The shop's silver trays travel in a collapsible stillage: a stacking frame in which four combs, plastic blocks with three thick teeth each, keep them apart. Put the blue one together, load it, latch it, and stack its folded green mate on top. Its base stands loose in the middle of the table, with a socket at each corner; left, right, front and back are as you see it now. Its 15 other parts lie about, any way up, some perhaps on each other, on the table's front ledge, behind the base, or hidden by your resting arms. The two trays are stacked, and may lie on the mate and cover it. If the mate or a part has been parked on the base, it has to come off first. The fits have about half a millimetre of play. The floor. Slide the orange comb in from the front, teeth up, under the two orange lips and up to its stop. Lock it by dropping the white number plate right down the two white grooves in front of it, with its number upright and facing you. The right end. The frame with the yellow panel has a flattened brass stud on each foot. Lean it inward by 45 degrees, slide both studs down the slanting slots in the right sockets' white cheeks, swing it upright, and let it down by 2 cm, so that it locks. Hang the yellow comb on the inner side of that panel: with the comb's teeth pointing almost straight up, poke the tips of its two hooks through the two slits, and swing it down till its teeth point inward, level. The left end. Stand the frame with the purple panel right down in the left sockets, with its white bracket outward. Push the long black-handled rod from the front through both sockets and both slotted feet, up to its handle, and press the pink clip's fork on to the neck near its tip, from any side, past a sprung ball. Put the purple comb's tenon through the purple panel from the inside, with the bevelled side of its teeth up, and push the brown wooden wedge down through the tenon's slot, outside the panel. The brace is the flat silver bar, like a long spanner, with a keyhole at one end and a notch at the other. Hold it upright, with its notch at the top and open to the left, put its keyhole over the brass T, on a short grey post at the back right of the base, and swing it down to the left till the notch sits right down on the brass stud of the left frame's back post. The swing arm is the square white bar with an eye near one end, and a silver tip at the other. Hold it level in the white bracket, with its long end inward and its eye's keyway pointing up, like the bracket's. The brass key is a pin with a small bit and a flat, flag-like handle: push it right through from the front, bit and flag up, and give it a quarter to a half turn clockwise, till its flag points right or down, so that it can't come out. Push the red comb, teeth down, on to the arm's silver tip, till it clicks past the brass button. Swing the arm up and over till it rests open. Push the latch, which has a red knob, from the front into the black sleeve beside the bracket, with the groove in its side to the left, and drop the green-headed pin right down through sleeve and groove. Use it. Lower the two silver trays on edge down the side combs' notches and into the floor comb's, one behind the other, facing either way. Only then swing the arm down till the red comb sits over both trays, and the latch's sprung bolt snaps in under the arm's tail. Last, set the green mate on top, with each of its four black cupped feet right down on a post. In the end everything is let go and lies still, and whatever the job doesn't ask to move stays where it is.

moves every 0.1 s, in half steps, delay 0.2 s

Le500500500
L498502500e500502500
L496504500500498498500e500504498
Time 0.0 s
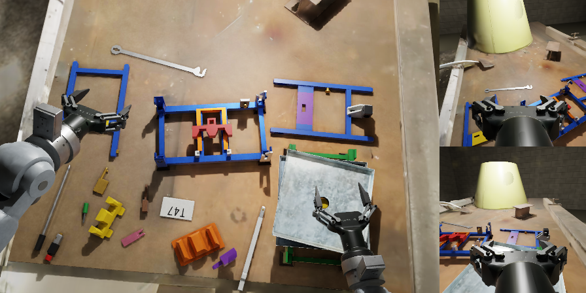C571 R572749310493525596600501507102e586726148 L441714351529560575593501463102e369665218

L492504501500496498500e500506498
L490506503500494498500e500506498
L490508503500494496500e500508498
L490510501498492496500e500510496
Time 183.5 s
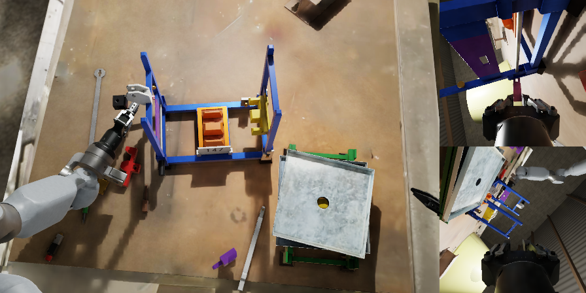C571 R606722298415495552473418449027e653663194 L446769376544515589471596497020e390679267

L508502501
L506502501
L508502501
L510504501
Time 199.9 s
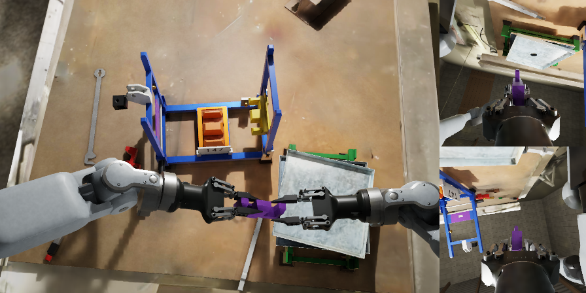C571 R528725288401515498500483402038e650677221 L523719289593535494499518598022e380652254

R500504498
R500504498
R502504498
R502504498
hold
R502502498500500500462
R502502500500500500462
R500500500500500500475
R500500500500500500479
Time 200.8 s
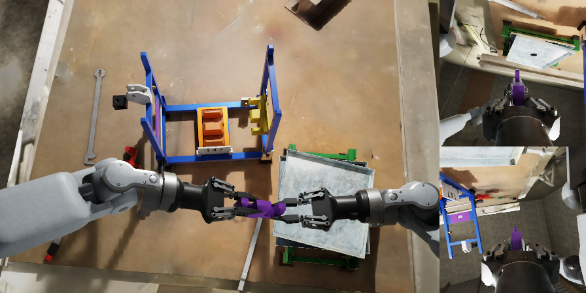C571 R528725288401515497500482402024e650677221 L523719289593535494499519598022e380652254

R500500500500500500479
R500500500500500500479
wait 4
L500500502500500500514
L500500502500500500514
L500500500500500500512
hold
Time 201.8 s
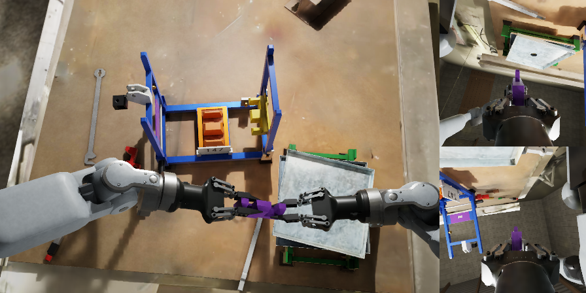C571 R528725288401515497500482402022e650677221 L523719289593535494499518598027e380652254

hold
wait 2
L482494498
L466488500
L448482506
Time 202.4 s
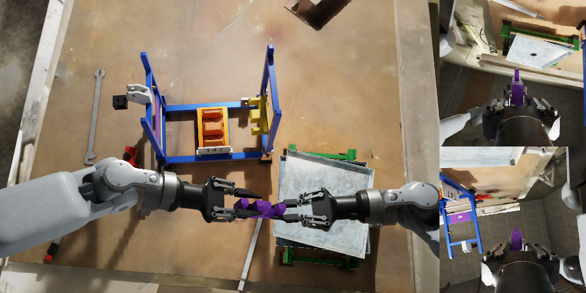C571 R528725288401515497500482402022e650677221 L522718289593535494499518598034e379652252

L436478507
L447482510
L465488508
L484494504
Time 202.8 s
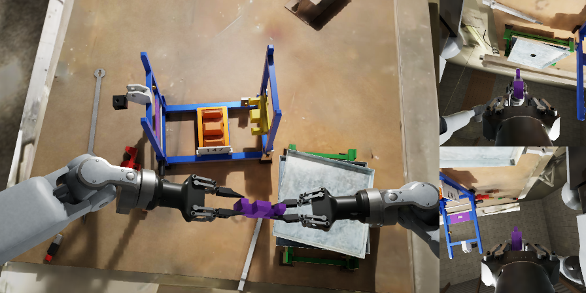C571 R528725288401515497500482402022e650677221 L512714289593535493500518598034e374654242

L494500505
hold
hold
hold
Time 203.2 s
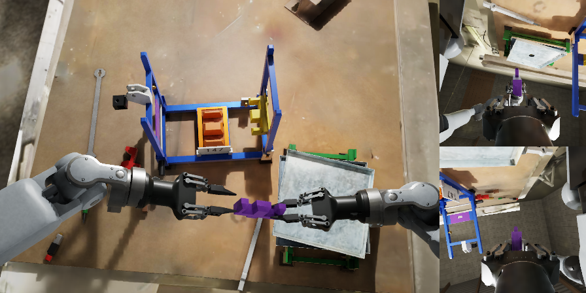C571 R528725288401515497500482402022e650677221 L509713290593535494499518598034e373656238

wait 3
R504506504494504503490
R507514505488508503490
R507524509482512502490
R508528513480516502490
R491520527483516506490
R475510541485516510490
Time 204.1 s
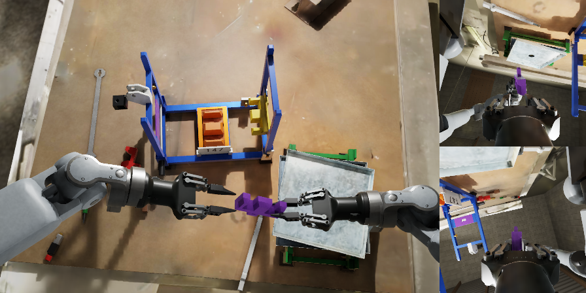C571 R529727290401513503494474404022e650678221 L509713290593535494499518598034e373656238

R456498555488516516490
R447494564488518519490
R435490578485522524490
R427486587483524526490
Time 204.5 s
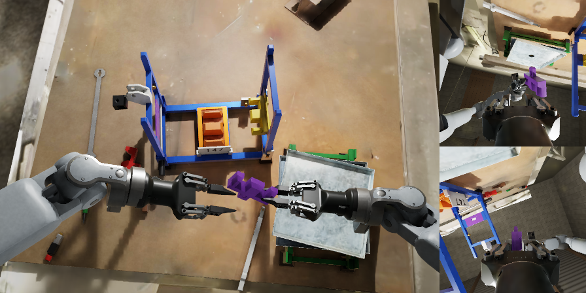C571 R523728300401504514485463408022e647683225 L509713290593535494499518598034e373656238

R424486591481524526490
R426488595477526529490e443580547
R432498592471528531490e438586537
R440504589467528532490
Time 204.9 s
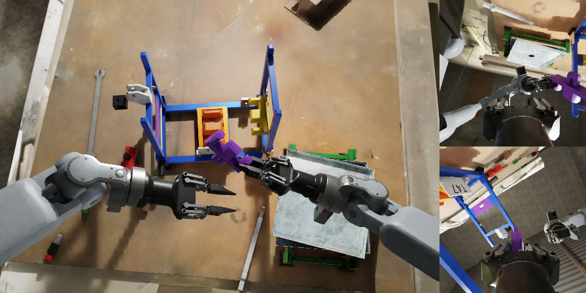C571 R509724319406489533478447418022e639694237 L509713290593535494499518598034e373656238

R445516581465526530490
R450522576463526528490
R453538568459524529490
R457542561457524529490
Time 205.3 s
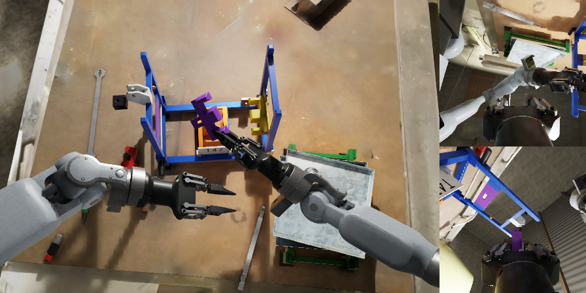C571 R497726338419480555478424439022e626710244 L509713290593535494499518598034e373656238

R461552547459522525490
R464552536461518525490
R467552524464514520490e440554483
R470548516470512516490e445548480
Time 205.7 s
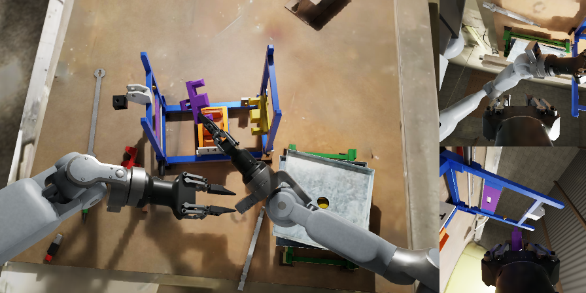C571 R490733349432484572485407465022e613721246 L509713290593535494499518598034e373656238

R466554504474510515490
R461560496475510513490
R463568480481508506490
R468566469488506501490
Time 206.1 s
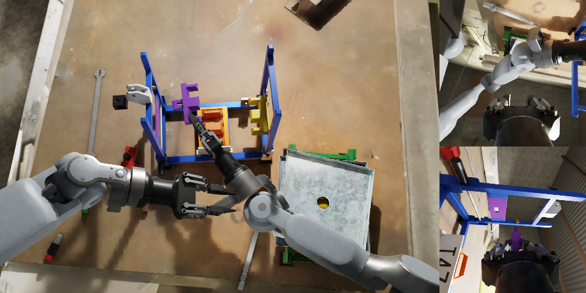C571 R482745353442494581497400491022e601731243 L509713290593535494499518598035e373656238

R477556472492502499490e470528469
R481540478e476524471
R495520491
R500510496
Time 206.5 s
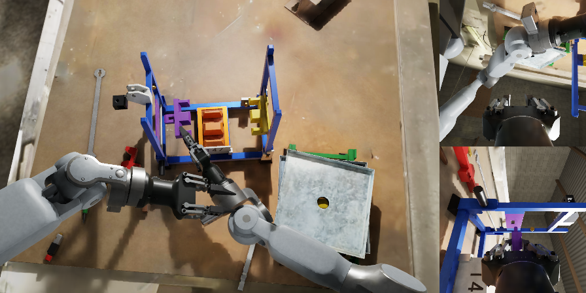C571 R476756348444500583499400499022e594736239 L509713290593535494499518598035e373656238

hold
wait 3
R492500499
R488498501500502500490
R484498504
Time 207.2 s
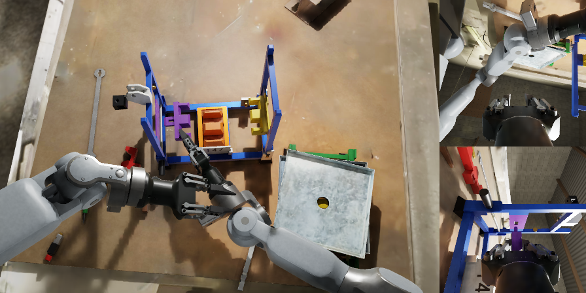C571 R476758347444500583499400499022e592737238 L509713290593535494499518598035e373656238

R484500504
R492502501
Re493506491
Re495506491
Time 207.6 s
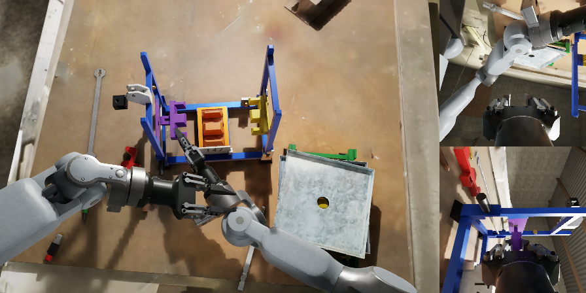C571 R473758348445500584499400499022e590738238 L509713290593535494499518598035e373656238

hold
hold
hold
hold
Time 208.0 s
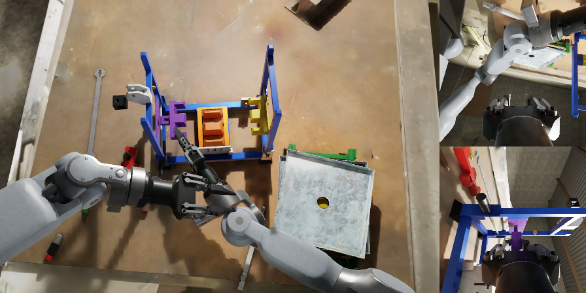C571 R473758348445500584499400499022e589739237 L509713290593535494499518598035e373656238

R494500501
R488500499
R486500500
R488502499
R484502500
R484500498
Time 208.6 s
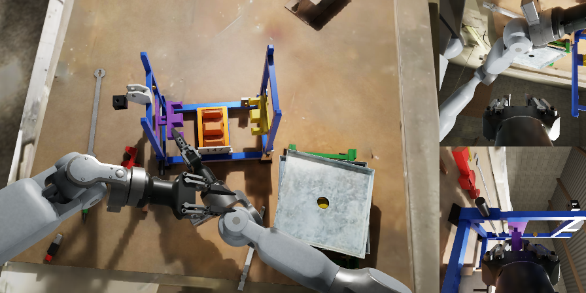C571 R471758348445500584499400499022e587739237 L509713290593535494499518598035e373656238

R484500498e483508492
R486500500e483508492
R486500500
R486500500
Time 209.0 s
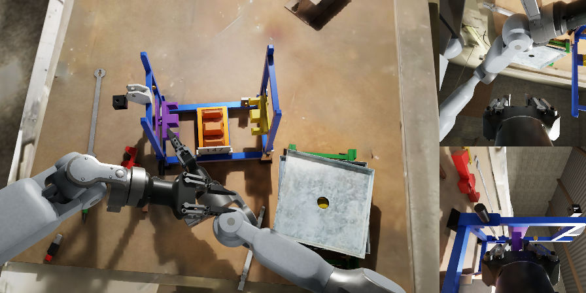C571 R468758347445500584498400499022e584740237 L509713290593535494499518598035e373656238

R490500499
R496500500
R498500500
hold
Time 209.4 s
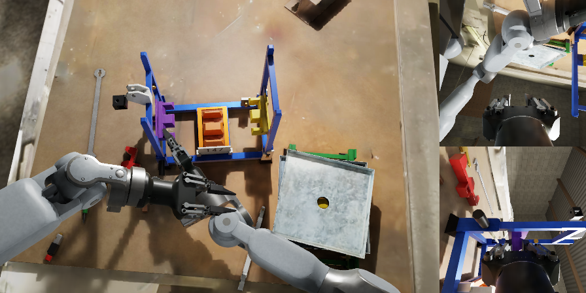C571 R466758347445500584499400500022e582740237 L509713290593535494499518598035e373656238

hold
R500500500500500500520
R500500500500500500520
R500500500500500500517
R500502500500500500505
hold
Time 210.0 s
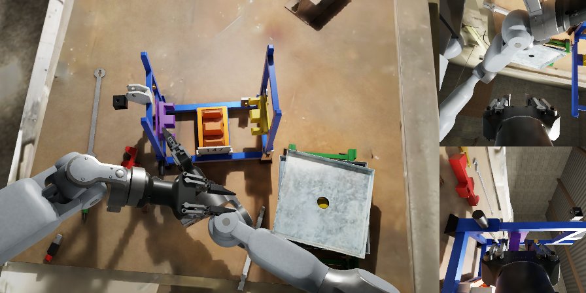C571 R465758347445500584499400499038e582740237 L509713290593535494499518598035e373656238

hold
hold
R509500487
R515500474
R525502459
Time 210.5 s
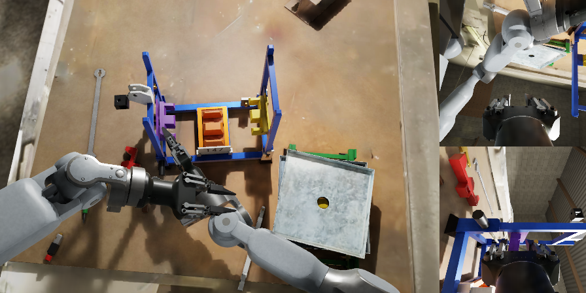C571 R466758347445500584499400499040e583740236 L509713290593535494499518598035e373656238

R532502450
R525502459
R517502470e514510460
R508500485e503510471
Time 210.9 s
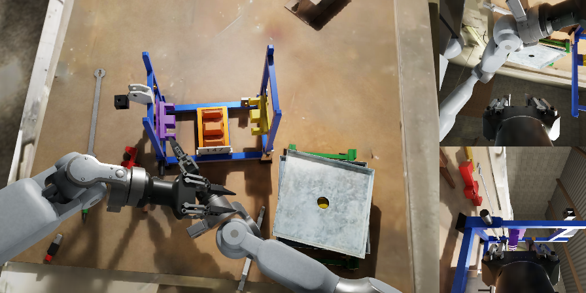C571 R471758340445500584499400499040e588741232 L509713290593535494499518598035e373656238

R506502495
hold
hold
hold
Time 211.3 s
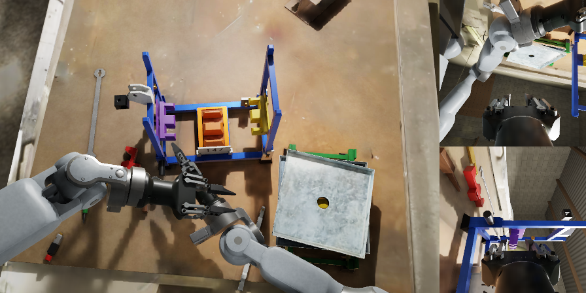C571 R472758337445500583499400499040e590742227 L509713290593535494499518598035e373656237

R522492495 L490510501498494502500
R541484491500504500500 L482520502496488504500
R574466481498508500500 L468536502493476511500
R596448473498510500500e565490436 L456548503490468515500
R607432471498510500500e568486424 L452550500489464513500
R607428470498512500500 L452552500490462515500
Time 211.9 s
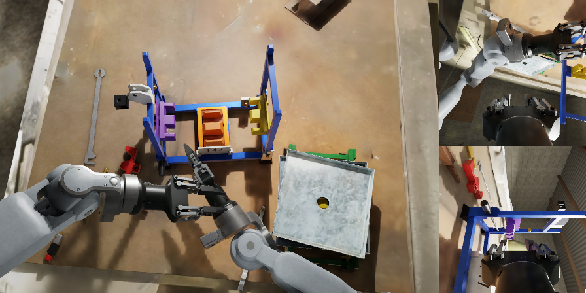C571 R483753334448501586498400500040e598740223 L503720292591542505485521596035e371660228

R607418471500514500500 L451556498490462515500
R604416474498514498500 L451554498490464515500
R604416474498514498500e546474426 L451556498488462516500
R604416474500512498500e534478413 L451556498490462517500
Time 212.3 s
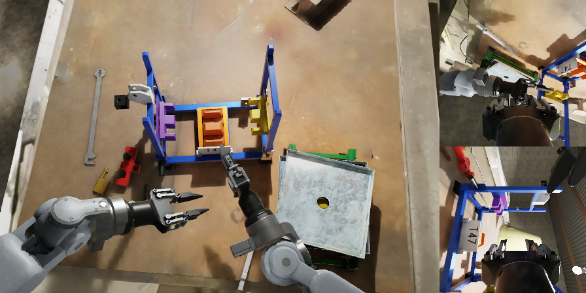C571 R506740329457504590497400503040e612735210 L491732293580554526455524586035e370669208

R611430469498512500500 L451556496490464515500
R615434469500512500500 L453556497490464515500e502488482
R619454466500510500500e556434411 L451558498488462516500e496482504
R620466462500508502500e553420397 L453556495488464516500
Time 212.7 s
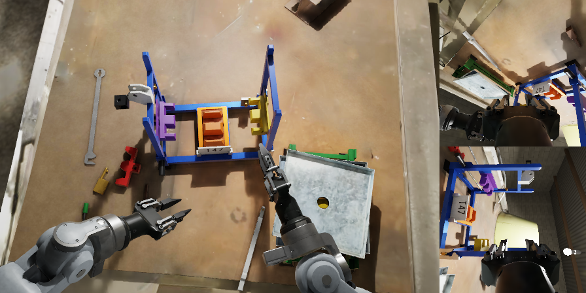C571 R528725324465506594496400505040e623727196 L479745295562566543430522567035e371672198

R626490457498506504500 L451558498490464517500
R622500456500502504500 L452558500490464517500
R621520454500500502500e561348435 L454556499490464515500
R621532454500498502500e547348454 L450556502490464517500
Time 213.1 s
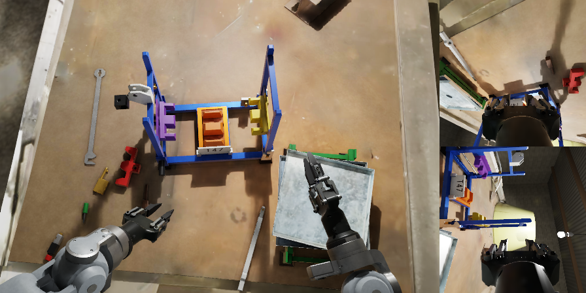C571 R553719316470504595501400505040e636707179 L467757295539576552411516542035e370668205

R621544454498500502500 L450558500488464518500
R618546454498498502500 L448558502490466517500
R604542460498498504500 L452554502492470517500
R603538466 L458548501492472515500
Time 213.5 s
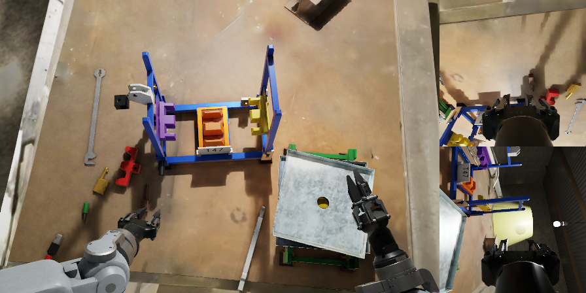C571 R576723307468501595506400503040e644680168 L456769296514583553401508515035e372660232

R591526469498502502500 L478526503495486507500e521508546
R587520472500502504500 L492508503e500508504
R566516480 L496502500
R549514486
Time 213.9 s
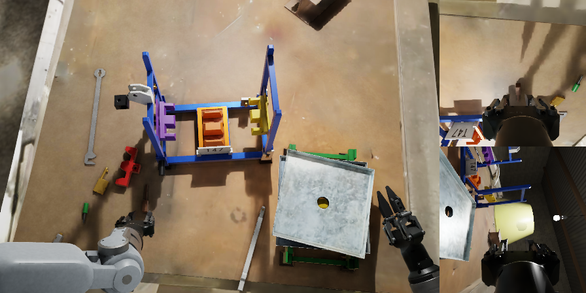C571 R594728299466500594509400503040e641673159 L450776296500586550400500500035e379656253

R523504493
R512502497
hold
hold
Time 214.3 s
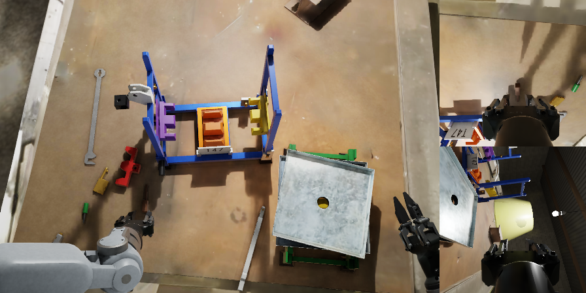C571 R602730297467500594509400503040e639673156 L449776296500586550400500500035e379656253

hold
L499516508500498502500
L498528516
L498520514
L497516510
L501516512
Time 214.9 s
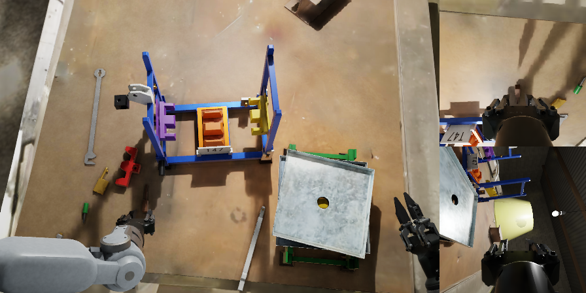C571 R602730297467500594509400503040e639672156 L449780298499586550400499499035e381657257

L501516512
L501514510
L501512508
L501512510
